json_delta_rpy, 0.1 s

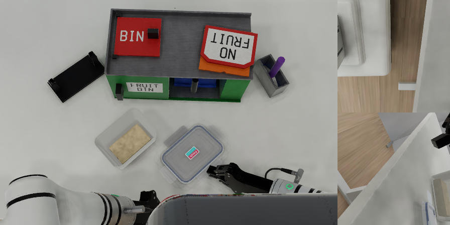R 223 -53 34, 38 78 -50, 40 35 84, 5. L 133 55 63, 1 -48 -88, 100 1 0, 0. Camera 101 44 791, 32 -1 -95, -2 -100 0

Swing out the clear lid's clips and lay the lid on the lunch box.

{"right": {"grip": 0.00}}
